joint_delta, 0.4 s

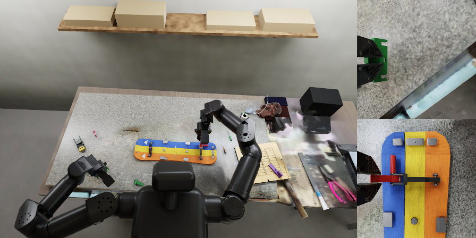R joints 84 -153 -67 -62 14 -53 59, 493 -160 78, -2 0 -100, 1 100 0, 14. L joints -108 116 -127 -132 -40 -16 -69, 248 446 64, 16 17 -97, -75 66 -1, 10. Camera -151 -37 1344, 53 2 -85, 5 -100 0

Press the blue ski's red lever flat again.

R511477500549518484477486 L500500500500500500500490
